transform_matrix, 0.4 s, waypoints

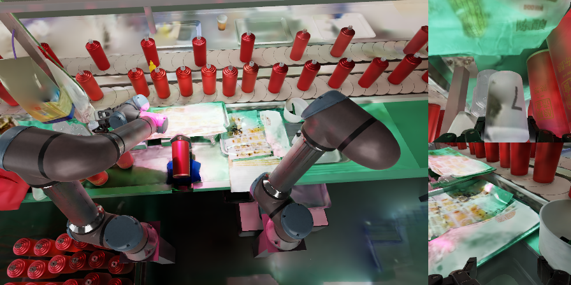R 483 -488 70, 43 66 -62, 83 -56 -2, 78. L 515 532 153, 2 86 -50, -100 4 2, 55. Camera -171 -8 1072, 52 -2 -86, -6 -100 -1
right matrix: 0.360 0.829 0.428 0.483 0.500 -0.558 0.662 -0.488 0.788 -0.024 -0.616 0.070; gripper: 0.078
left matrix: -0.035 -0.999 0.022 0.515 -0.504 0.036 0.863 0.532 -0.863 0.019 -0.505 0.153; gripper: 0.055

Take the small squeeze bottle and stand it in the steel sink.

right matrix: 0.359 0.830 0.426 0.483 0.506 -0.557 0.659 -0.488 0.784 -0.021 -0.620 0.070
left matrix: -0.062 -0.997 0.051 0.517 -0.532 0.076 0.843 0.528 -0.844 0.025 -0.535 0.160; gripper: 0.015
